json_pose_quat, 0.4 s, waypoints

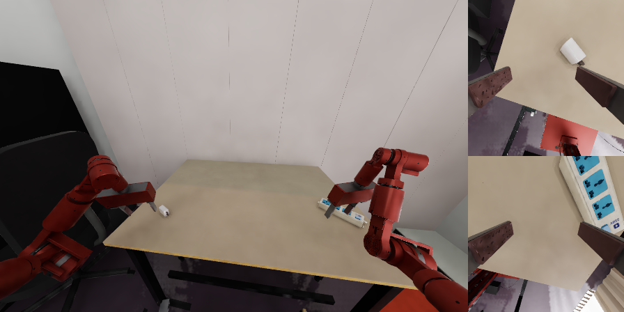R 519 -456 85, 15 3 -99, 19 -98 0, 94. L 530 409 90, 31 7 -95, 23 -97 0, 94. Base. Camera 99 -2 554, 91 0 -42, 0 -100 0
{"right": {"position": [0.519, -0.456, 0.085], "rotation": [0.008, -0.993, -0.095, -0.075], "gripper": 0.094}, "left": {"position": [0.530, 0.409, 0.090], "rotation": [0.017, -0.981, -0.114, -0.159], "gripper": 0.094}, "base": [0.000, 0.000, 0.000]}

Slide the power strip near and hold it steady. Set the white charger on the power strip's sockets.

{"right": {"position": [0.528, -0.529, 0.085], "rotation": [0.059, -0.940, -0.234, -0.239]}, "left": {"position": [0.559, 0.380, 0.089], "rotation": [0.070, -0.924, -0.295, -0.232], "gripper": 0.093}, "base": [0.000, 0.000, -0.001]}
